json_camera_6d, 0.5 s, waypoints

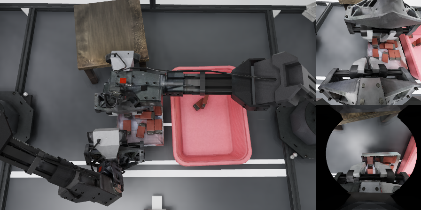R -89 15 763, -1 29 96, 100 -3 2, 23. L -115 81 749, -4 -52 85, 100 -5 2, 2. Camera 795, 1 -29 -96
{"right": {"position": [-0.089, 0.015, 0.763], "rotation": [-0.038, -0.955, 0.292, 0.999, -0.034, 0.019], "gripper": 0.023}, "left": {"position": [-0.115, 0.081, 0.749], "rotation": [-0.037, -0.849, -0.526, 0.998, -0.054, 0.017], "gripper": 0.002}}

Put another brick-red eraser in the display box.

{"right": {"position": [-0.089, 0.013, 0.760], "rotation": [-0.040, -0.955, 0.292, 0.999, -0.033, 0.028], "gripper": 0.038}, "left": {"position": [-0.115, 0.081, 0.749], "rotation": [-0.037, -0.849, -0.527, 0.998, -0.054, 0.017], "gripper": 0.000}}
